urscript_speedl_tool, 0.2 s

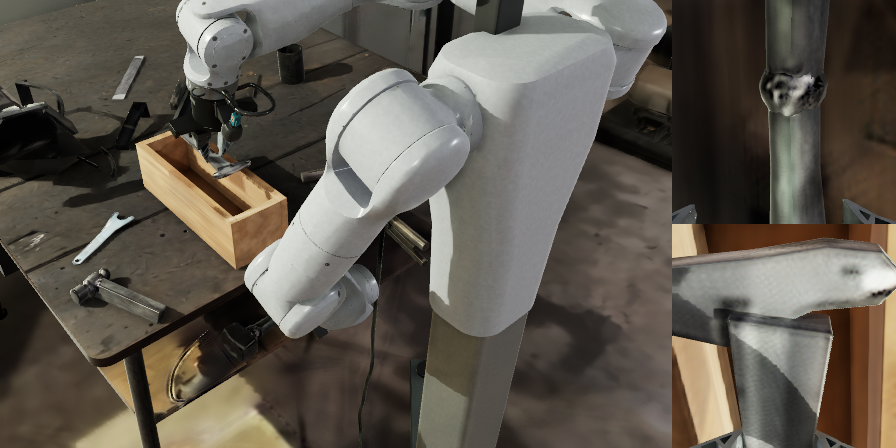R -202 630 982, -15 97 21, -83 -1 -56, 21. L -105 1039 1030, -48 68 55, 46 73 -51, 47. Camera 1107, 0 62 79, 100 0 0

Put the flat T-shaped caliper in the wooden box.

speedl(in_tool([0.017, -0.003, 0.057, 0.00, 0.00, 0.04]), a=5) # right
rq_move(255) # right
speedl(in_tool([0.000, 0.000, 0.000, 0.00, 0.00, 0.00]), a=5) # left
rq_move(108) # left
